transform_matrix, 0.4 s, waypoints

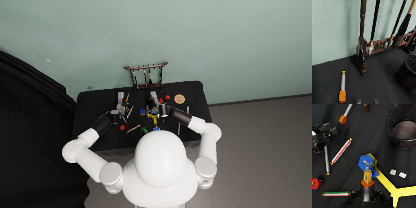R 499 64 120, 36 47 -81, 26 -88 -40, 12. L 597 225 100, 74 -30 -60, -32 -95 8, 27. Camera 0 -2 1267, 44 0 -90, -5 -100 -2
right matrix: 0.897 0.263 0.357 0.499 0.069 -0.878 0.474 0.064 0.438 -0.400 -0.805 0.120; gripper: 0.012
left matrix: 0.588 -0.317 0.744 0.597 -0.132 -0.945 -0.299 0.225 0.798 0.078 -0.598 0.100; gripper: 0.027

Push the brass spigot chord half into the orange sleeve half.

right matrix: 0.896 0.263 0.357 0.499 0.068 -0.878 0.474 0.064 0.438 -0.401 -0.805 0.120; gripper: 0.000
left matrix: 0.620 -0.222 0.753 0.678 -0.137 -0.975 -0.174 0.269 0.773 0.005 -0.635 0.044; gripper: 0.028
